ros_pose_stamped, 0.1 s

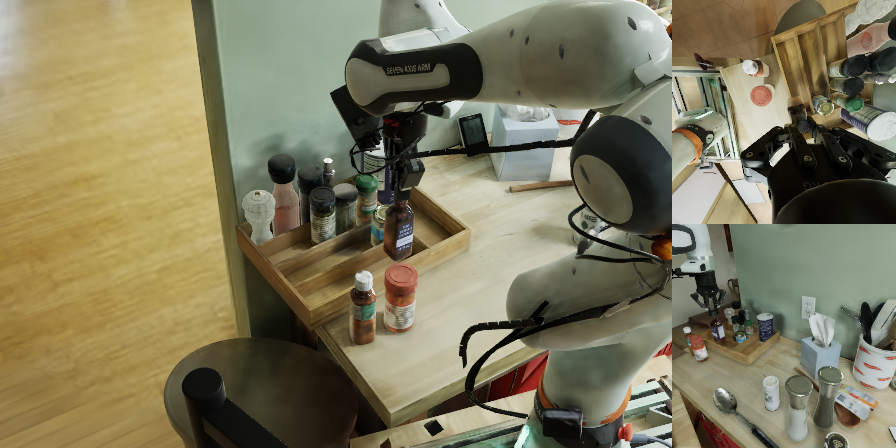R 366 148 221, -2 0 -100, 100 0 -2, 25. Camera -539 495 984, 73 -19 -66, -26 -97 -1
pose: {position: {x: 0.3661, y: 0.1484, z: 0.2210}, orientation: {x: -0.708, y: -0.706, z: 0.007, w: 0.010}}
gripper: {position: 0.0247}

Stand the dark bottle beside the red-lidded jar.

pose: {position: {x: 0.3162, y: 0.1197, z: 0.2118}, orientation: {x: -0.709, y: -0.705, z: 0.000, w: 0.001}}
gripper: {position: 0.0002}
